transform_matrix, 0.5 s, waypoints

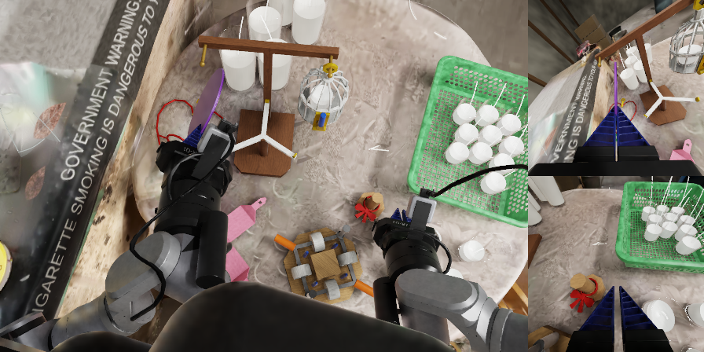R 415 -212 57, 77 4 -64, 6 -100 0, 11. L 403 195 251, 89 24 -38, 4 -88 -46, 4. Camera 138 7 914, 30 9 -95, 27 -96 0
right matrix: 0.641 0.055 0.765 0.415 0.037 -0.998 0.041 -0.212 0.767 0.002 -0.642 0.057; gripper: 0.011
left matrix: 0.450 0.036 0.893 0.403 -0.401 -0.885 0.238 0.195 0.798 -0.465 -0.383 0.251; gripper: 0.004

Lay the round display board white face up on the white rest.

left matrix: 0.420 0.048 0.906 0.411 0.089 -0.996 0.012 0.154 0.903 0.075 -0.422 0.248; gripper: 0.000
